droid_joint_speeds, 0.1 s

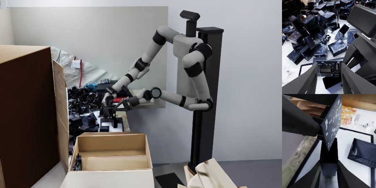R joints -25 19 -36 -61 11 -18 -68, 474 25 41, -10 92 -38, 99 11 1, 23. L joints 26 16 -27 -138 -21 41 1, 460 44 118, 91 -20 -36, -29 -93 -23, 34. Camera 910 1701 831, -32 -88 -34, -94 34 0

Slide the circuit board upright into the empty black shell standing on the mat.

[0.10, 0.38, -0.26, -0.61, 0.22, 0.36, 0.70, 0.86, 0.02, -0.01, -0.01, 0.04, -0.01, -0.04, 0.01, 0.74]
